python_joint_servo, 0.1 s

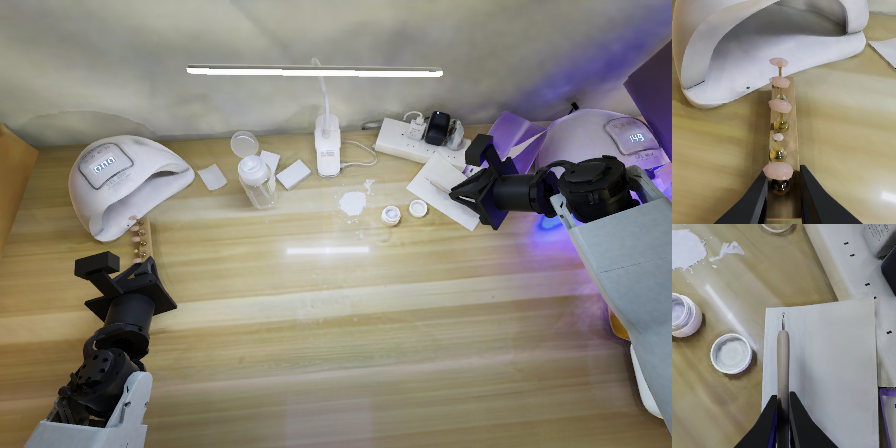R joints -3 -40 11 90 -2 -31 52, 573 -316 53, 41 49 -77, 77 -64 0, 8. L joints -26 3 -5 -110 11 20 -24, 458 242 29, 84 25 -48, 28 -96 -1, 19. Camera 309 -84 559, 38 -1 -92, -3 -100 1
right.servo_j([-0.056, -0.693, 0.193, 1.562, -0.029, -0.545, 0.902])
right.gripper.move(0.008)
left.servo_j([-0.452, 0.057, -0.095, -1.915, 0.197, 0.353, -0.412])
left.gripper.move(0.019)

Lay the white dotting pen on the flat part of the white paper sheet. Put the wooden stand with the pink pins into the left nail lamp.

right.servo_j([-0.057, -0.688, 0.197, 1.554, -0.026, -0.530, 0.898])
right.gripper.move(0.000)
left.servo_j([-0.452, 0.060, -0.094, -1.917, 0.209, 0.352, -0.424])
left.gripper.move(0.014)
